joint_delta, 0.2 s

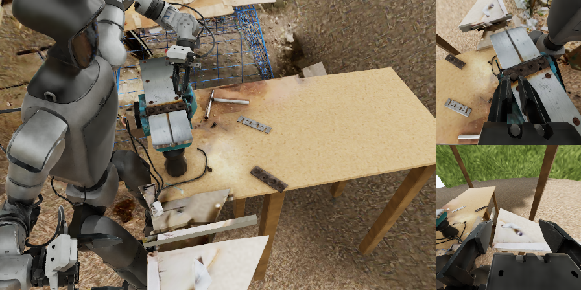R joints 15 -15 -72 -38 23 47 80, 168 -285 226, 90 36 -25, 36 -93 -5, 80. L joints -53 119 -86 -6 -58 -38 -67, 149 215 184, 0 -75 -66, -100 -2 2, 12. Camera 394 -490 849, -12 62 -77, 98 18 -1

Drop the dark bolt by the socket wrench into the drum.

L577505379452513295598488
